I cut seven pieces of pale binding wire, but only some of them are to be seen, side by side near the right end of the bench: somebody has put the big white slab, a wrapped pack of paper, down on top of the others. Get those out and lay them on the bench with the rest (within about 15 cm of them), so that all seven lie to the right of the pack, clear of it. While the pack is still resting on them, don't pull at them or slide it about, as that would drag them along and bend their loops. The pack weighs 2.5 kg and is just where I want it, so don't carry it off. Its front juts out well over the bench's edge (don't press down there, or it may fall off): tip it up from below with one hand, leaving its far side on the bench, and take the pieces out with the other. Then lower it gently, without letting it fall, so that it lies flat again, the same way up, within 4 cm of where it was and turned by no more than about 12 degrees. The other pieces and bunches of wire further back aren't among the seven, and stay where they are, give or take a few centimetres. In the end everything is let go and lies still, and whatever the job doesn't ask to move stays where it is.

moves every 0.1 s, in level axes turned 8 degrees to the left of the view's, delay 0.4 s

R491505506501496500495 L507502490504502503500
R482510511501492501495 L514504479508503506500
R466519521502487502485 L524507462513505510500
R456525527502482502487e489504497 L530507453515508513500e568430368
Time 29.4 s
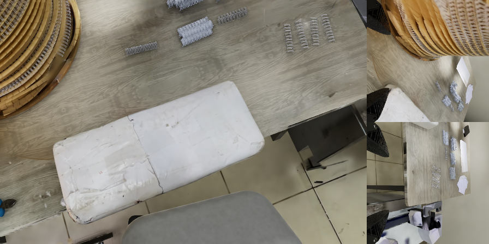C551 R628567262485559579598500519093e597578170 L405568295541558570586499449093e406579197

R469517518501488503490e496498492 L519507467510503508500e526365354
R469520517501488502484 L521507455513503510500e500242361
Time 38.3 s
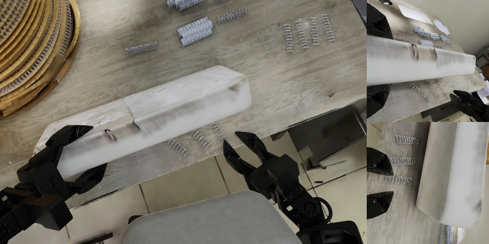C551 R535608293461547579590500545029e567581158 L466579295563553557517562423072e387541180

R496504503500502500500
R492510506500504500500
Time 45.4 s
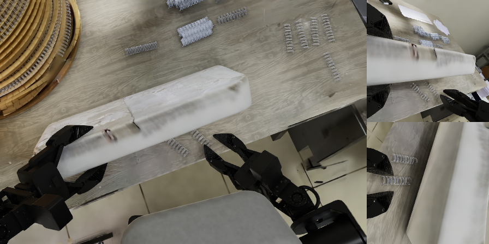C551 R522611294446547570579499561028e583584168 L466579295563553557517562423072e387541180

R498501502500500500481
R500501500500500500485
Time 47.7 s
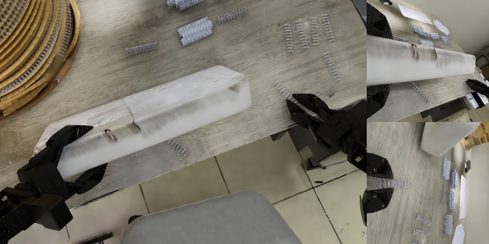C551 R583609315466548581592500539016e591586181 L466579295563553557517562423072e387541180

R504514505
R498508501500500501514
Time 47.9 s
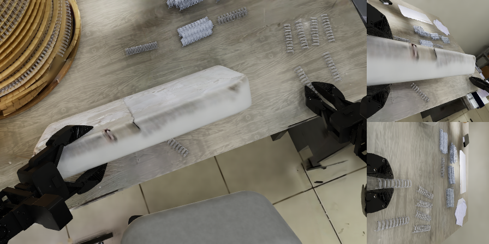C551 R594609322480548586597500523016e587589186 L466579295563553557517562423072e387541180

R499504500500500501513e508497496
R499500500500500500510e508496496
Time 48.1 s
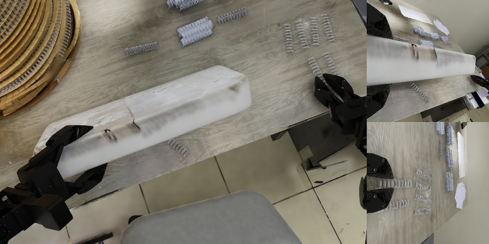C551 R599612324486547587599499516016e585590188 L466579295563553557517562423072e387541180

hold
hold
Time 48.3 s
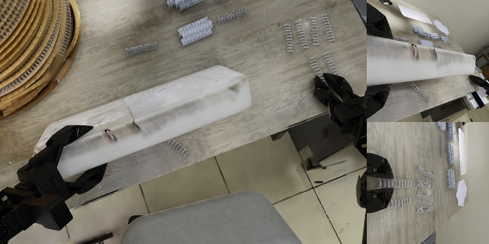C551 R599614325486547587599499516017e585590188 L466579295563553557517562423072e387541180

hold
R498500500
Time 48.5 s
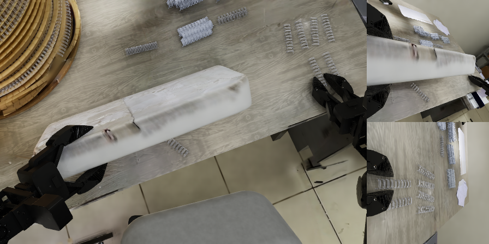C551 R599614325486547587599500516027e586590188 L466579295563553557517562423072e387541180

R498500500
hold
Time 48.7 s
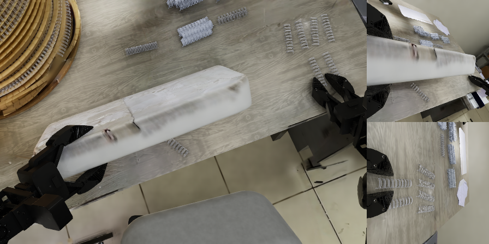C551 R599614325486547587599499516027e587590188 L466579295563553557517562423072e387541180

hold
hold
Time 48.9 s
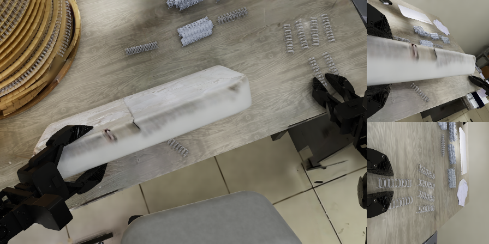C551 R599614325486547587599499516027e587590188 L466579295563553557517562423072e387541180

R499490497
R499479494
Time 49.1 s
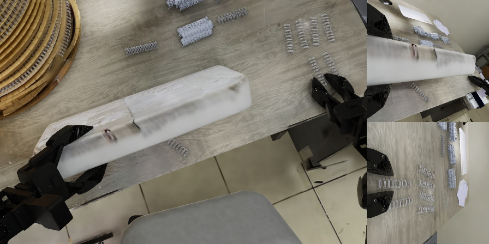C551 R599614325486547587599499516027e587590188 L466579295563553557517562423072e387541180

R484477485501490500500
R467483475501480500500
R458495467500476499500
R455500467500475499500
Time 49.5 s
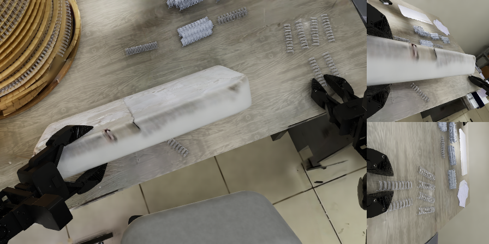C551 R598611323486548587599500516027e588589187 L466579295563553557517562423072e387541180

R449503466500476499500
R445503467500477499500
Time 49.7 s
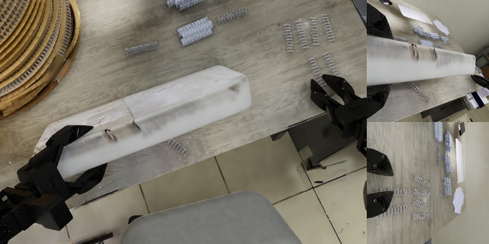C551 R591607319473546584595501530027e591587183 L466579295563553557517562423072e387541180

R438503470499482499500
R436503475499488499500
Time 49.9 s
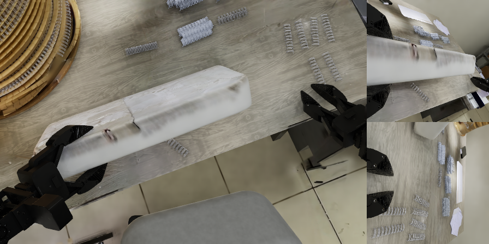C551 R581606312459546579588500547027e594584179 L466579295563553557517562423072e387541180

R431500479500494500500
R431500482
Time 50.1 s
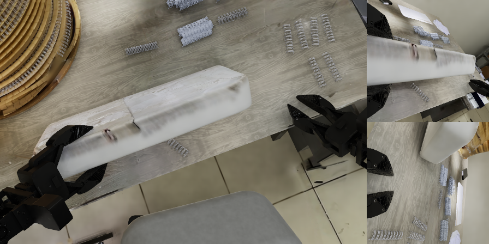C551 R570606306446546571580500561027e597581176 L466579295563553557517562423072e387541180

R428499483
R428499483
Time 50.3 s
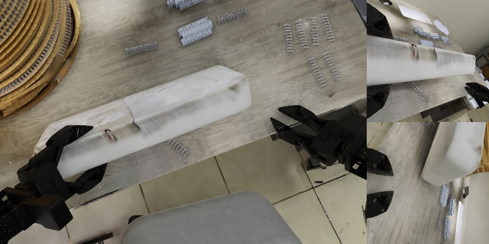C551 R557607301441547566574499567027e596580173 L466579295563553557517562423072e387541180

R431498483e478510500
R436497485e477511503
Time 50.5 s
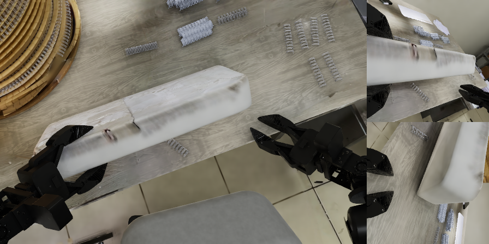C551 R544608297441547565574499567027e594581172 L466579295563553557517562423072e387541180

R453496490
R467497493
